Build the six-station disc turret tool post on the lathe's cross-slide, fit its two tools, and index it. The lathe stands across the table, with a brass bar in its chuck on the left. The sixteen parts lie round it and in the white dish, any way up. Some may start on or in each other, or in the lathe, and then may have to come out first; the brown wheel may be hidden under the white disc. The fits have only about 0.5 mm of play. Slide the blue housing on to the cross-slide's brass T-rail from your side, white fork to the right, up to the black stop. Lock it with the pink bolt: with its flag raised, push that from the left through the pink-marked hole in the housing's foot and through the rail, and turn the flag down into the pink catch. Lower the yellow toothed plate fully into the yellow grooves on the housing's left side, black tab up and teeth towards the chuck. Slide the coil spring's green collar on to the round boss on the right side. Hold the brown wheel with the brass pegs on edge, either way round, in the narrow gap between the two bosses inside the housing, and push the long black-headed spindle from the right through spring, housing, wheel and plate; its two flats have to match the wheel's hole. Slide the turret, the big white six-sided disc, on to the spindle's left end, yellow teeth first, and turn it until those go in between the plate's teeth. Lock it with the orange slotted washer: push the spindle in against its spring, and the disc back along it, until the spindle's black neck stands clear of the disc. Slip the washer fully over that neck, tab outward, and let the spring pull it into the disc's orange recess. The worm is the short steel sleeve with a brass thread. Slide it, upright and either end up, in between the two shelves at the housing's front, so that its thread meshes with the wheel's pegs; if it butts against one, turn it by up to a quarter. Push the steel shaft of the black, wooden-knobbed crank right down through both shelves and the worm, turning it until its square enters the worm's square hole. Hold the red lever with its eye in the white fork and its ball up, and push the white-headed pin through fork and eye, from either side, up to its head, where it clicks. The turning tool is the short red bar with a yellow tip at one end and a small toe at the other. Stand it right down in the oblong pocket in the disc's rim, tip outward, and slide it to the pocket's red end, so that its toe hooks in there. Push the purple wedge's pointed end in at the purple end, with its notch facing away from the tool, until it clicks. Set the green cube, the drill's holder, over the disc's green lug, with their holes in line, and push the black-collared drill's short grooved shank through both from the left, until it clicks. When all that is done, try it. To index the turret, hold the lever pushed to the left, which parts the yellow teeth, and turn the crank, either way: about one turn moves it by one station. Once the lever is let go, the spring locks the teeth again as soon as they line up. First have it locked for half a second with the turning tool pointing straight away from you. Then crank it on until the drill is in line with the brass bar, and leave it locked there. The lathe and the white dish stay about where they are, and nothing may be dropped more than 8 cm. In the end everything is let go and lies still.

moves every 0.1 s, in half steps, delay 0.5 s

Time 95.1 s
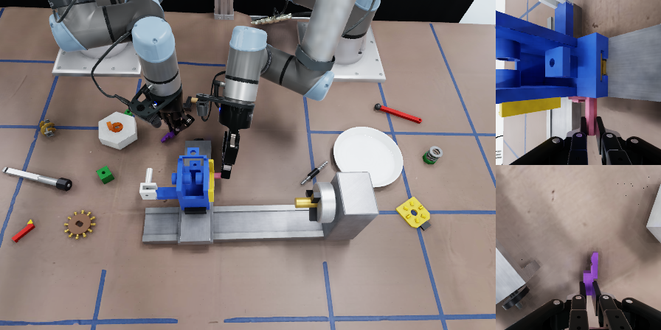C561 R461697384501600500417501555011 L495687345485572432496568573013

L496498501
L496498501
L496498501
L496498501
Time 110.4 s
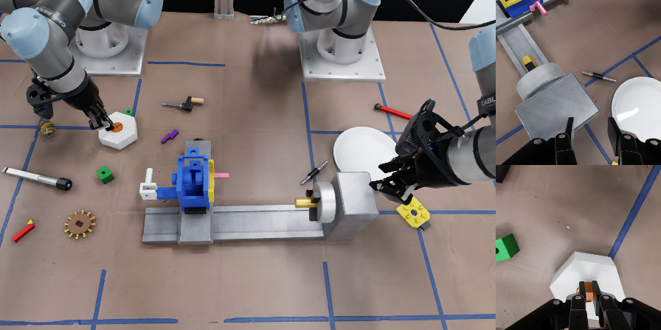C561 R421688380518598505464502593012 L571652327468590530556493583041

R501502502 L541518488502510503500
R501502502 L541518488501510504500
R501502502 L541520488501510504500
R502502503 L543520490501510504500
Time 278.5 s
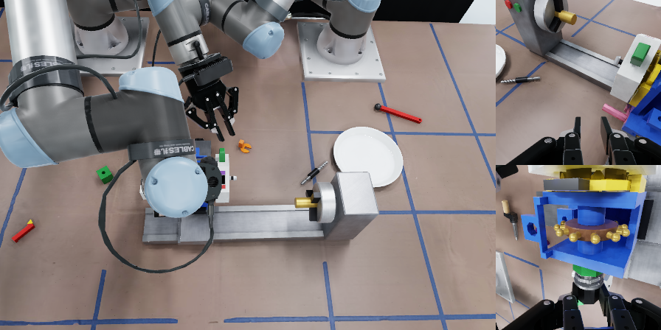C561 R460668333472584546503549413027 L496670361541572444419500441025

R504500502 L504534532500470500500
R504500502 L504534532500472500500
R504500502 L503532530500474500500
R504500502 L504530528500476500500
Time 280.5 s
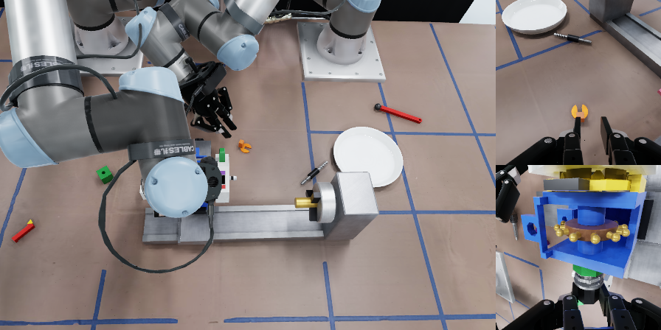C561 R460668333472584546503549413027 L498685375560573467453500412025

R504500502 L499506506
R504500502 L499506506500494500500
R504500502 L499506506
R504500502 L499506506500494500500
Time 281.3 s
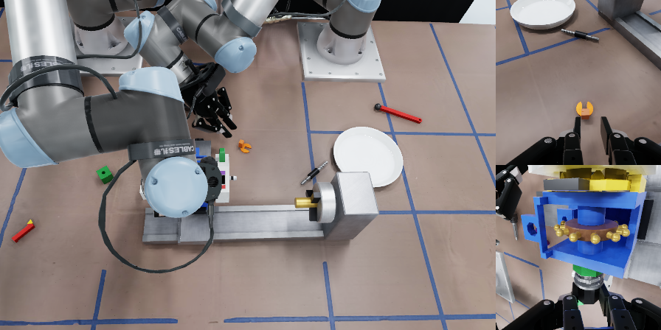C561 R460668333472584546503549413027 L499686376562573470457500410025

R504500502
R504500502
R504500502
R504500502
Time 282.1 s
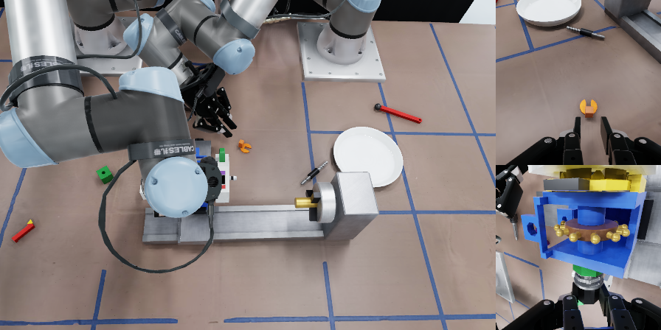C561 R460668333472584546503549413027 L498687377562573472460500408025

R504500502
R504500502
R504500502
R504500502
R504500502 L505508496
R504500502 L509514495499500496500
R504500502 L512520493498500494500
R504500502 L515524493497500492500
R504500502 L515522493497500492500
R504500502 L515520493498500494500
R504500502 L515518493
R504500502 L515516493
R504500502 L515514493
R504500502 L514514495
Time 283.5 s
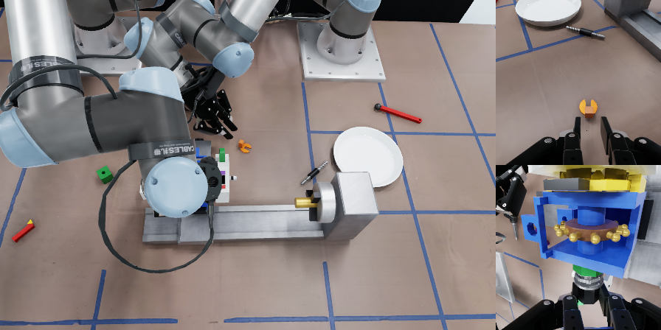C561 R460668333472584546503549413027 L500690377564572472460500408025

R504500502 L514512495
R504500502 L512512496
R504500502 L512510496
R504500502 L512510496
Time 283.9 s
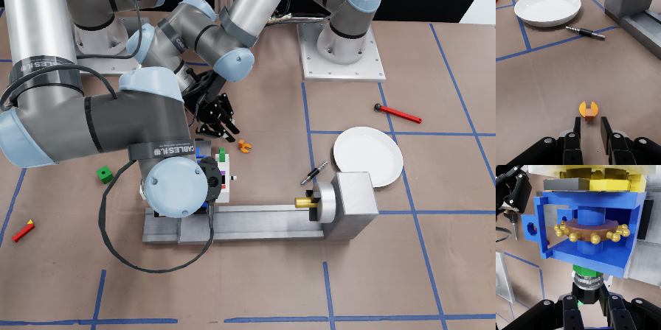C561 R460668333472584546503549413027 L501692376565570471460500408025

R504500502 L510508497
R504500502 L509508495
R504500502 L508506497
R504500502 L508506497
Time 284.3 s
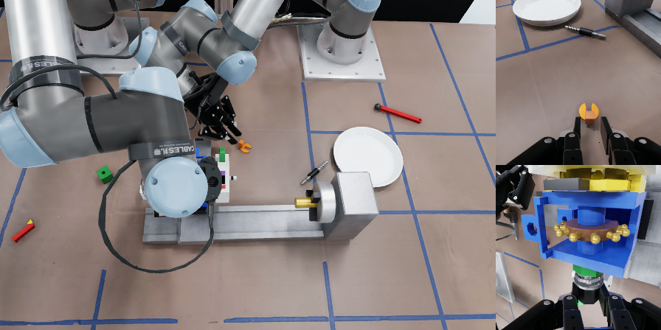C561 R460668333472584546503549413027 L502693375565570471460500408025

R504500502 L508506497
R504500502 L508506497
R504500502 L508506497
R504500502 L509506498
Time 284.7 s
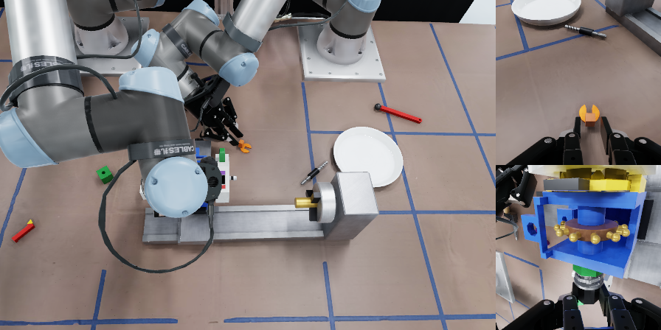C561 R460668333472584546503549413027 L503694375565570471460500408025

R504500502 L509506498
R504500502 L509506498
R504500502 L508506497
R504500502 L506506498
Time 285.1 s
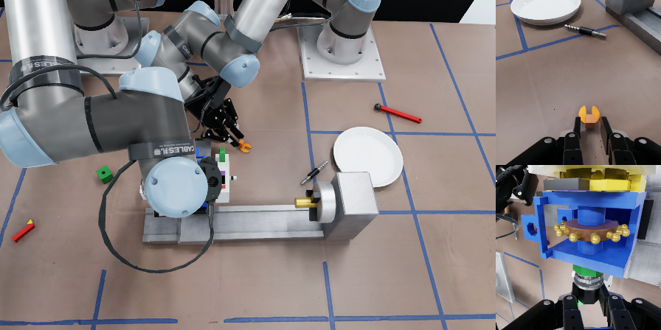C561 R460668333472584546503549413027 L504695375565570471460500408025

R504500502 L506504498500500500476
R504500502 L504502499500500500476
R504500502 L504502499500500500476
R504500502
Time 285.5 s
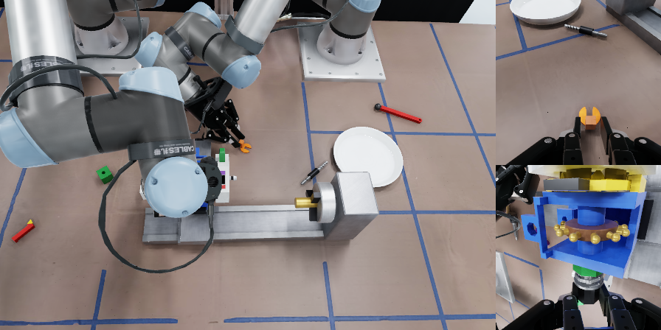C561 R460668333472584546503549413027 L504695375565570471460500408025

R504500502 L502500499500500500488
R504500502 L500500500500500500489
R504500502 L500500500500500500489
R504500502
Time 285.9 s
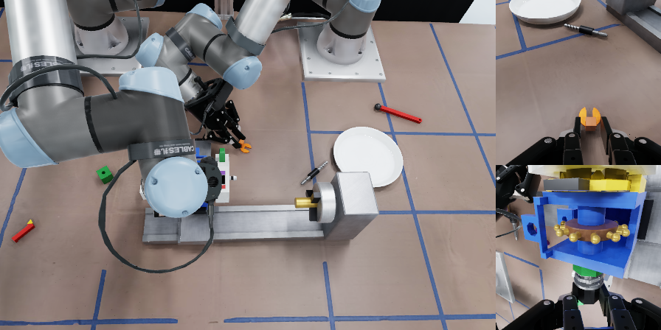C561 R460668333472584546503549413027 L505696374565570471460500408012

R504500502
R504500502
R504500502
R504500502
R504500502
R504500502
R504500502
R504500502
R504500502
R504500502
R504500502
R504500502
R504500502
R504500502
R504500502
R504500502
R504500502
R504500502
R504500502 L500488500
R504500502 L500476500
R504500502 L500464500
R504500502 L498454497
R504500502 L498452491499498508490
R504500502 L499452488499498516490
R504500502 L499452483499498521490
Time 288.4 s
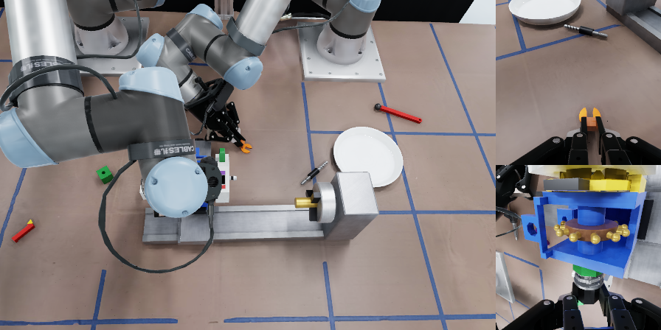C561 R460668333472584546503549413027 L505696374565570472460500409012

R504500502 L499454483500498523490
R504500502 L500458477499498528490
R504500502 L502462473498498534490
R504500502 L501464469500498540490
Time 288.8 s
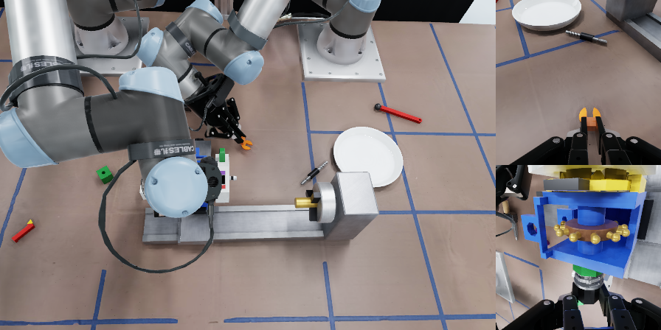C561 R460668333472584546503549413027 L505691374564571472460500408012

R504500502 L502472473500500533490
R504500502 L501472472498500534490
R504500502 L501470472500500536490
R504500502 L501468469499498538490
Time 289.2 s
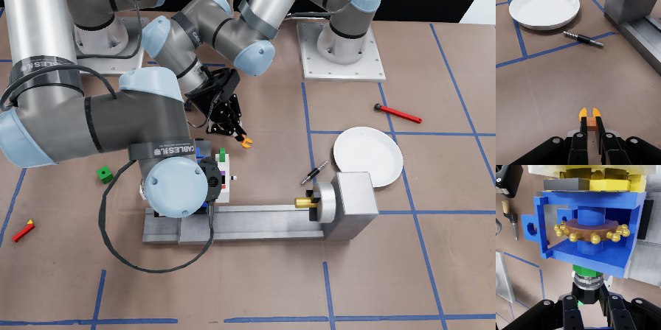C561 R460668333472584546503549413027 L505686372557577472461496408012

R504500502 L502466466500498543490
R504500502 L503466465500498546490
R504500502 L502464463500498546490
R504500502 L502464463500498546490
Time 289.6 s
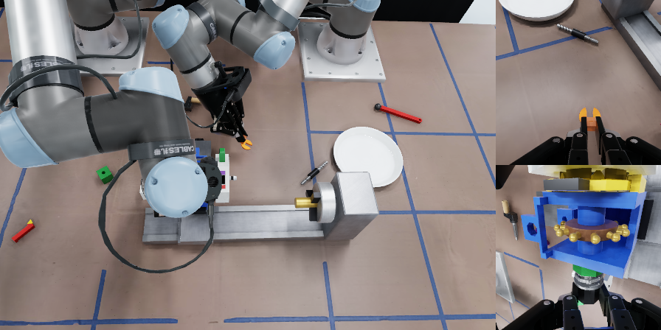C561 R460668333472584546503549413027 L506682369545585473463490408012

R504500502 L502464463500498546490
R504500502 L502464463500498546490
R504500502 L502462463500498546490
R504500502 L502462463498498547490
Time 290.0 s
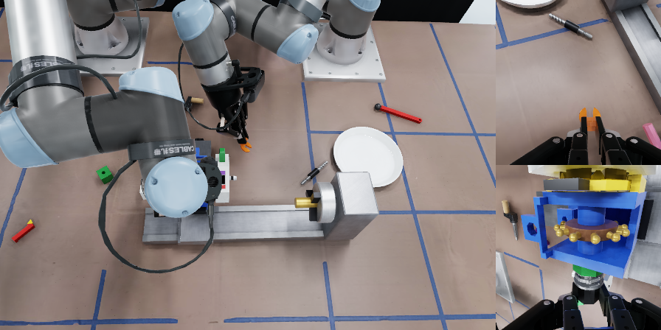C561 R460668333472584546503549413027 L506679365529592474466484407012

R504500502 L502462463498498547490
R504500502 L502462463498498547490
R504500502 L502462463500498546490
R504500502 L502462463500498546490
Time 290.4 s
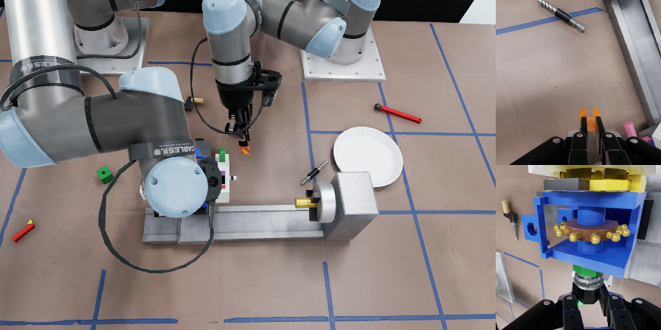C561 R460668333472584546503549413027 L506675360512596474470479407012

R504500502 L502462463500498546490
R504500502 L502462463500498546490
R504500502 L504460462500498546490
R504500502 L504460462500498546490
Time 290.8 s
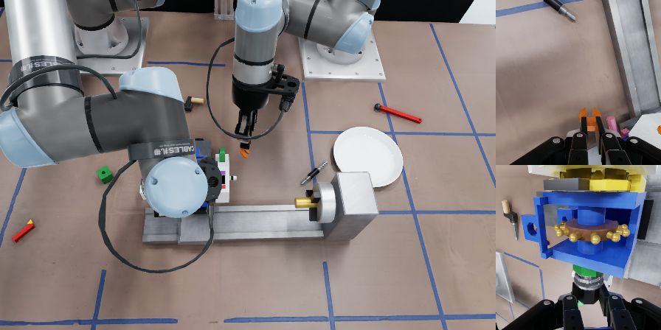C561 R460668333472584546503549413027 L506671356493596474476473407012

R504500502 L504460462499498548490
R504500502 L504460462498498547490
R504500502 L504460462498498547490
R504500502 L505460464500498546490
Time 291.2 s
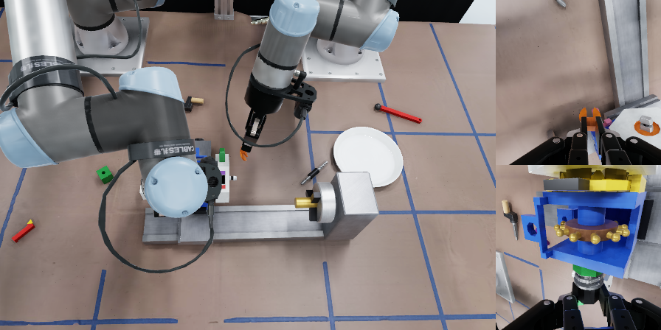C561 R460668333472584546503549413027 L507667352475593475483470406012

R504500502 L503460465500498546490
R504500502 L502462463501498547490
R504500502 L498466461501498547490
R504500502 L498468461500498546490
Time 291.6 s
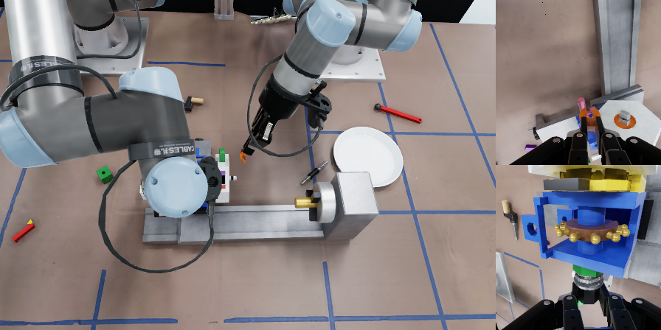C561 R460668333472584546503549413027 L507662347457587475490468406012

R504500502 L496480468500498536490
R504500502 L495488476500498523490
R504500502 L493496485501498514490
R504500502 L491502489500498507490
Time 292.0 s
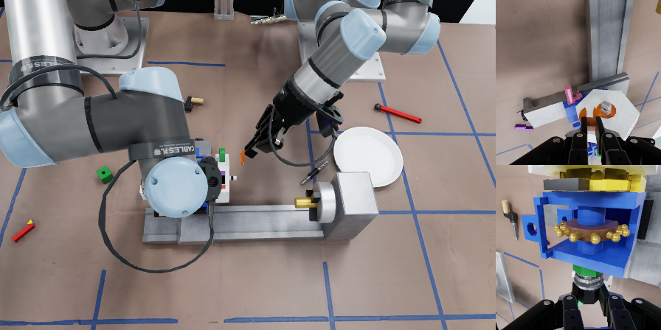C561 R460668333472584546503549413027 L507658343442577475497467406012

R504500502 L491504492
R504500502 L492504493
R504500502 L491504495
R504500502 L492504496498500501490
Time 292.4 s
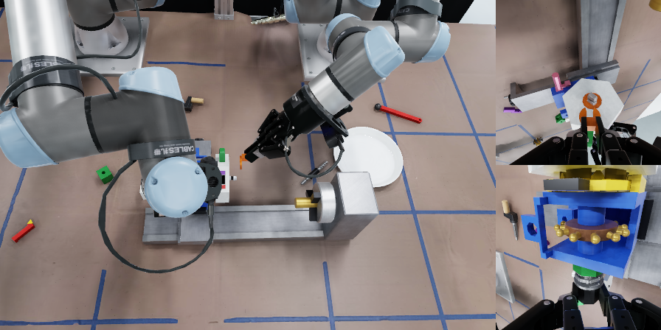C561 R460668333472584546503549413027 L507656340432568474502467406012

R504500502 L492504496
R504500502 L492504496
R504500502 L492504496
R504500502 L492504496500502503490
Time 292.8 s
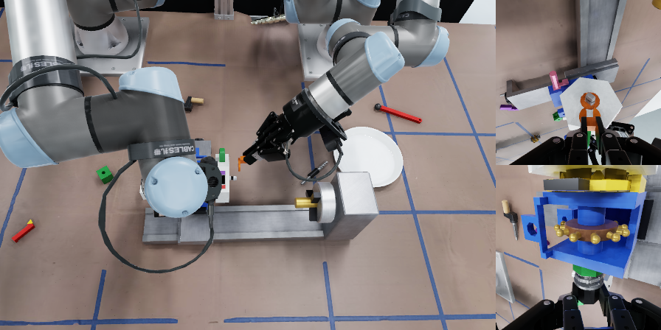C561 R460668333472584546503549413027 L506656339431567474504467406012

R504500502 L492502496
R504500502 L492502496
R504500502 L494502495
R504500502 L494502495
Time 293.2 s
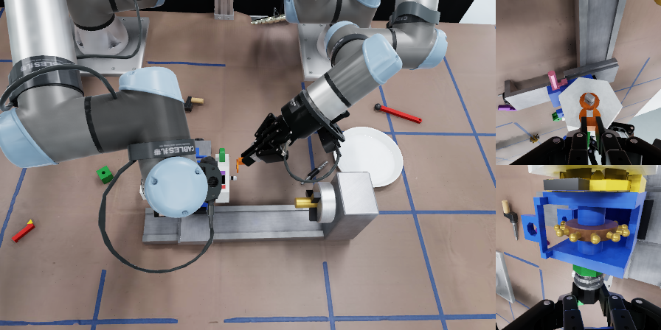C561 R460668333472584546503549413027 L505657338431567474504467406012

R504500502 L495502496
R504500502 L495500496
R504500502 L496500498
R504500502
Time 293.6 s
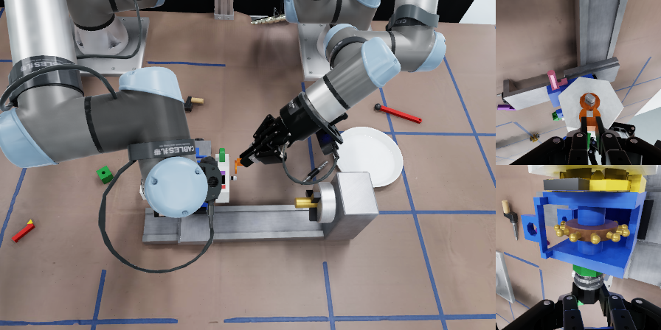C561 R460668333472584546503549413027 L504658338430566474504467406012

R504500502
R504500502
R504500502
R504500502
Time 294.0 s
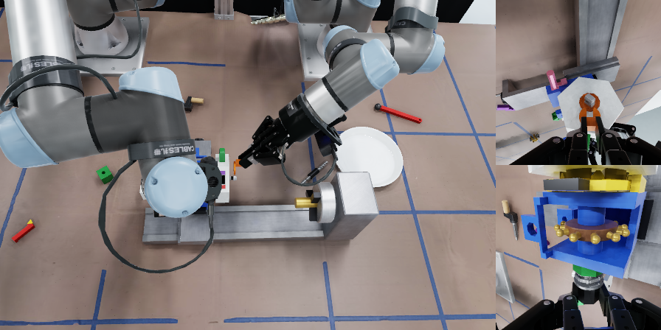C561 R460668333472584546503549413027 L504658338430566474503467406012

R504500502
R504500502
R504500502
R504500502
R504500502
R504500502
R504500502 L499502498
R504500502 L497502500
R504500502 L496504498
R504500502 L496506498
R504500502 L498506497
R504500502 L498506497
R504500502 L498506497
R504500502 L499508498
R504500502 L500506497
R504500502 L500508497
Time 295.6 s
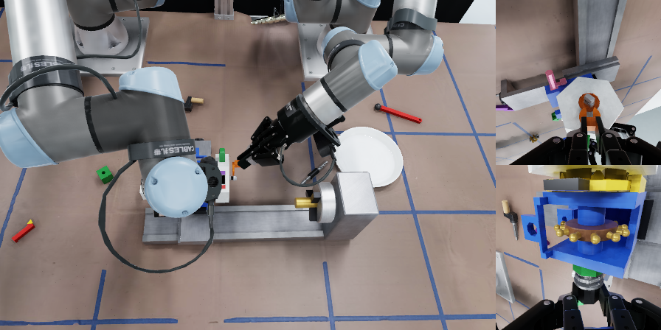C561 R460668333472584546503549413027 L503658337430566474503467406012

R504500502 L500508497
R504500502 L500508497
R504500502 L500508497
R504500502 L500508497
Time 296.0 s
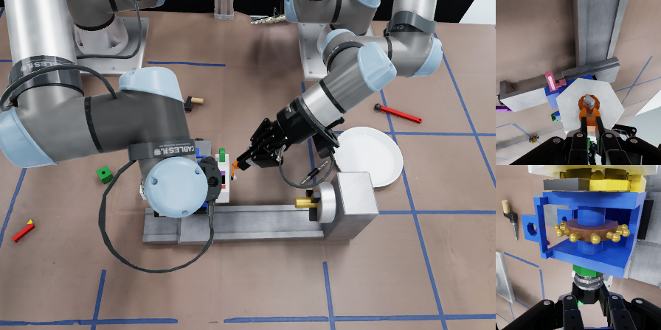C561 R460668333472584546503549413027 L503659337430566474503467406012

R504500502 L500508497
R504500502 L500508497
R504500502 L500508497
R504500502 L500506497
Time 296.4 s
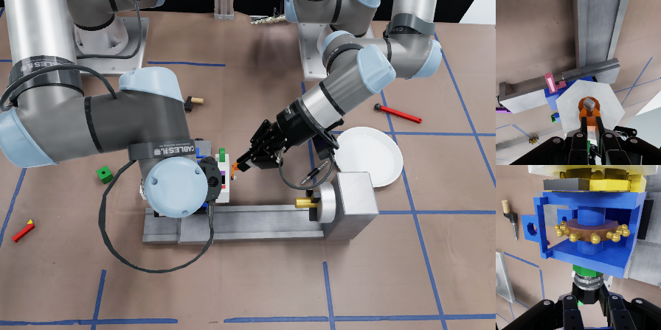C561 R460668333472584546503549413027 L503660337430566474503467406012

R504500502 L499504498
R504500502
R504500502
R504500502
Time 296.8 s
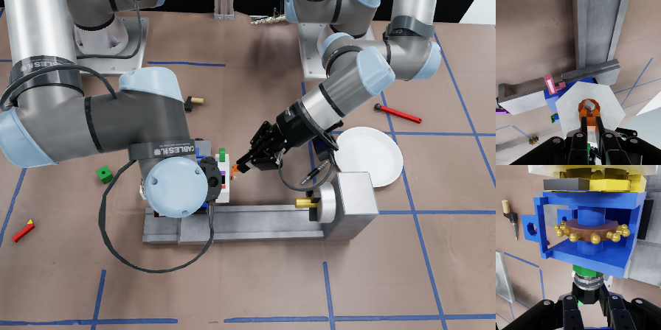C561 R460668333472584546503549413027 L503661336430566474503467406012

R504500502
R504500502
R504500502
R504500502
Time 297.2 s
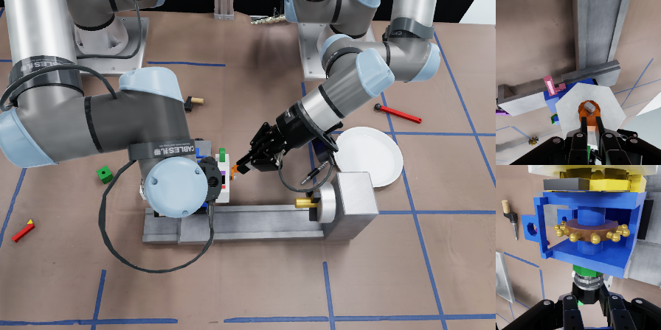C561 R460668333472584546503549413027 L503662336430566474503467406012

R504500502
R504500502
R504500502
R504500502
R504500502 L502502499
R504500502 L502504499
R504500502 L500506497
R504500502 L500508497
R504500502 L500508497
R503500500 L500508497
R504500502 L500508497
R504500502 L500508497
R504500502 L500508497
R504500502 L500508497
R504500502 L500508497
R504500502 L500508497
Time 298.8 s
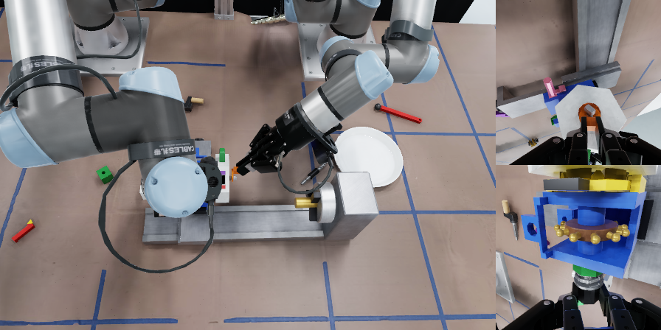C561 R460668333472584546503549413027 L503663336430566474503467406012

R503500500 L500508497
R504500502 L500508497
R503500500 L500506497
R504500502 L500504497
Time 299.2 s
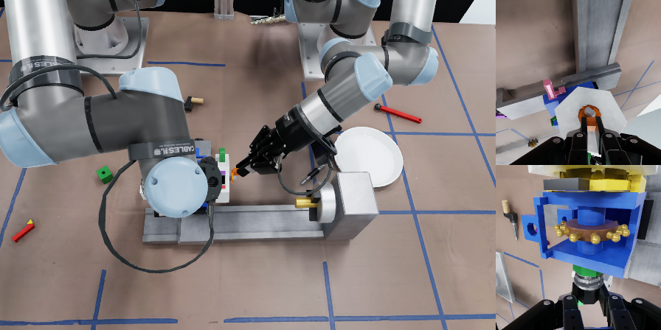C561 R460668333472584546503549413027 L503663336430566474503467406012

R504500502
R504500502
R504500502
R504500502
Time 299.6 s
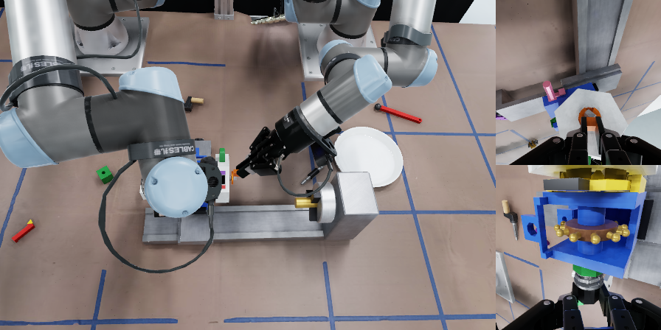C561 R460668333472584546503549413027 L503664335430566474503467406012

R504500502
R504500502
R504500502
R504500502
R503500500
R504500502
R504500502
R503500500 L500502500
R500500500502500499490 L498502501
R497500500 L497502500
R496500501504500499490 L496502501
R496500501 L496500501
R496500501 L496500501
R496500501 L496500501
R494500499504500499490 L494500499
R493500500 L494500499
R493500500 L494500499
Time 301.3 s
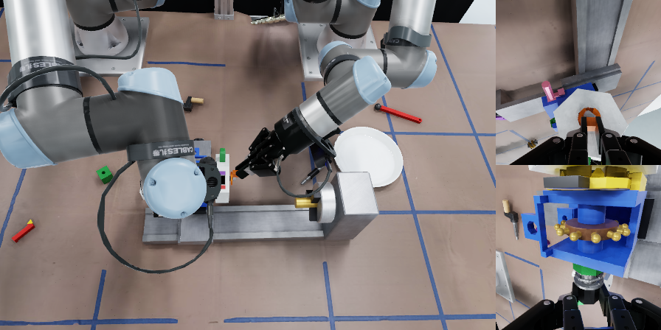C561 R459668333473584547504550413027 L502664335429566474503467406012

R493500500503500500490 L494500499500498497490
R493500500 L494500499
R494500499
hold
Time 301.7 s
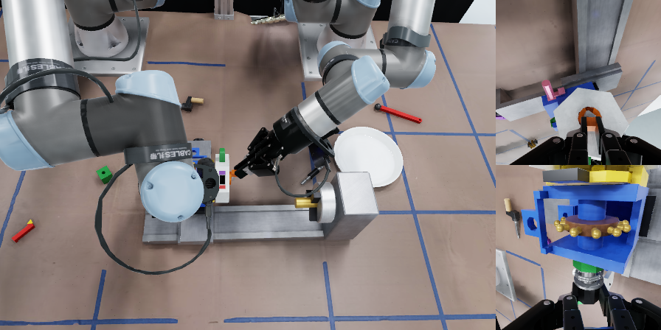C561 R459668333473583548504551414027 L501664335429566474503467406012

hold
hold
hold
hold
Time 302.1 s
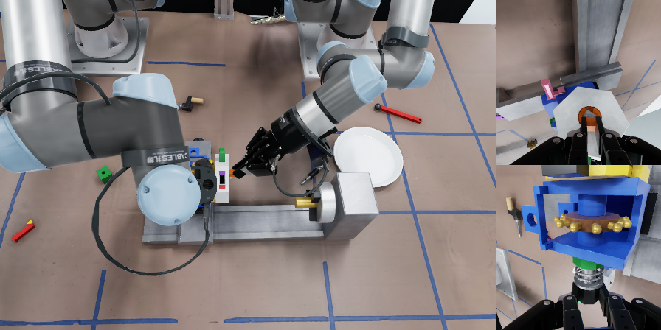C561 R458668333473583549504552415027 L501664335430566474504467406012

R500500500501500502514 L501500502500500500514
R500500500501500502512 L501500502500500500512
R500500500501500502512 L501500502500500500512
R500500500500500500512 L501500502500500500512
R500500500500500500512 L501500502500500500506
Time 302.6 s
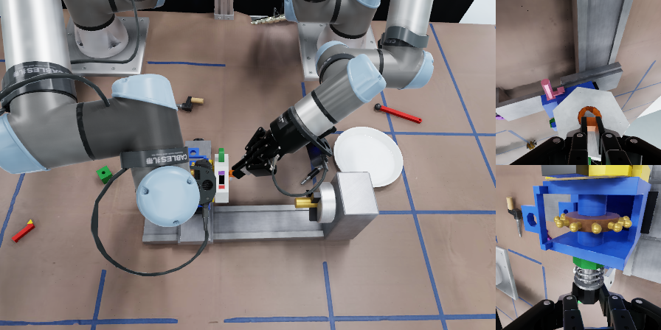C561 R458668333473582550504552415027 L500664335430567474504467406012

hold
hold
hold
hold
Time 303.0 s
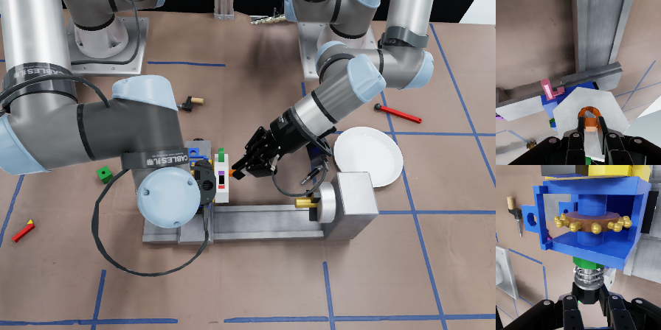C561 R457668333472582550503553415039 L500664335430567474504467406025

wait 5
R502488493 L508492501
R506478488 L516484505
R509468483 L525476509
R511466479 L529472511
R508464481502498499500 L533474513500502500505
R505464484502494499500 L537476515500502500505
R500464487503492498500 L541478517500502497505
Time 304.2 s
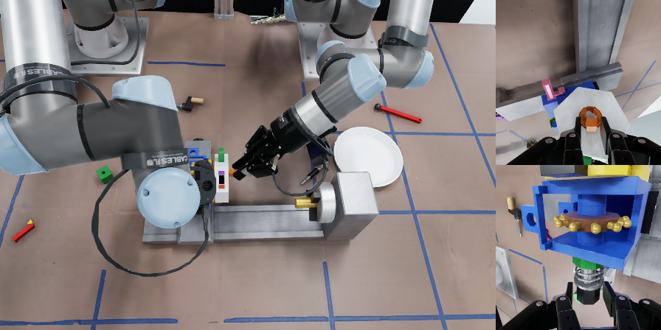C561 R458667333473582550503553415039 L501664335430567474504467406024

R499464488503490498500 L539480518500502497505
R486472498503486498500 L540488520
R478480507505482496500 L540496520502502496500
R469488516504478495500 L541502521
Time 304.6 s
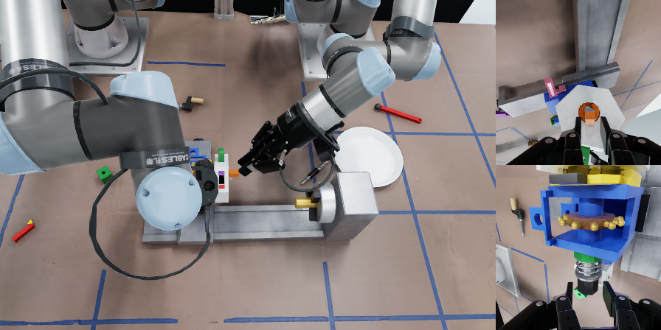C561 R459663330472582550504553415039 L505661337430567474503467406024

R464490522504476495500 L541506521502502496500
R461492525504476495500 L543510523502502496500
R461494528504476495500 L543510523504504495500
R461494528505476494500 L544512524504504495500
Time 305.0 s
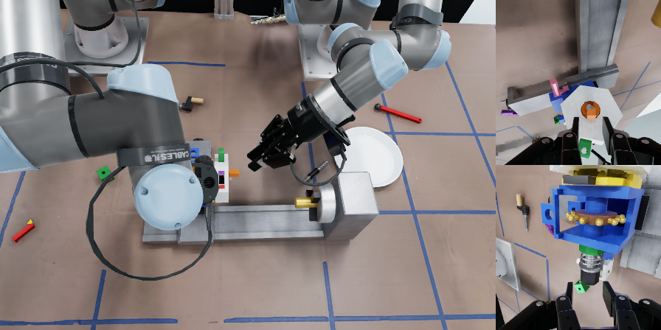C561 R458659329471582550509554416039 L509659339431568475502467406029

R461494528505476494500 L541512524504504495500
R460496526505476494500 L541512524504504495500
R458496527505474494500 L543512523504502495500
R458496527502474493500 L543512523504502495500
